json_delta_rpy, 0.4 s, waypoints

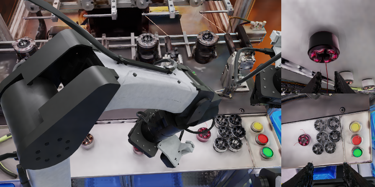R 176 -217 181, 24 7 -97, -17 -98 -11, 37. L 169 53 51, 21 43 -88, -86 51 5, 18. Camera -117 56 622, 60 -3 -80, -6 -100 0

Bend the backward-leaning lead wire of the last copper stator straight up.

{"right": {"position": {"x": 0.1, "y": 0.1, "z": -0.1}, "rotation": {"roll": 0.0, "pitch": -0.1, "yaw": 0.0}, "grip": 0.40}, "left": {"position": {"x": 13.3, "y": 19.0, "z": 34.0}, "rotation": {"roll": -4.8, "pitch": 5.2, "yaw": -6.5}, "grip": 0.42}}
